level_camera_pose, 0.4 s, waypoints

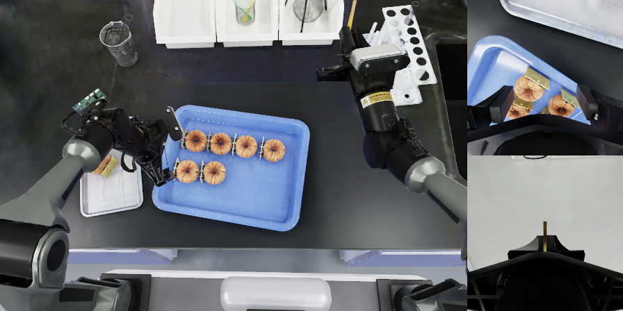R 175 558 446, -17 -5 98, -98 -6 -17, 4. L -214 772 300, 17 98 10, -42 -2 91, 81. Camera 856, -6 93 36, 100 7 0
R544640361483495598402494483004 L446693325517598510458498591081

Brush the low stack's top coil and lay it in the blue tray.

R531647359475499597405482475000 L436690327517598513448498585081
